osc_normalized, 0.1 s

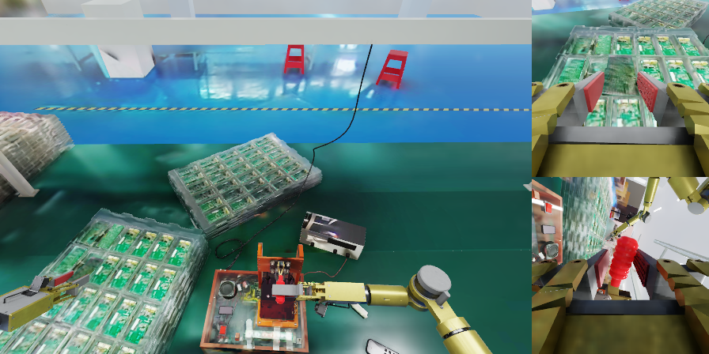R 329 -32 306, 3 100 1, -29 0 96, 35. L 403 558 211, 76 -17 -63, -21 -98 0, 46. Base. Camera 59 -1 941, 74 0 -68, 1 -100 0

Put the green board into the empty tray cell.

[0.006, -0.001, -0.002, -0.007, 0.017, -0.003, -0.23, 0.014, 0.018, -0.016, -0.002, 0.006, 0.002, 0.03, 0.000, 0.000, 0.000]
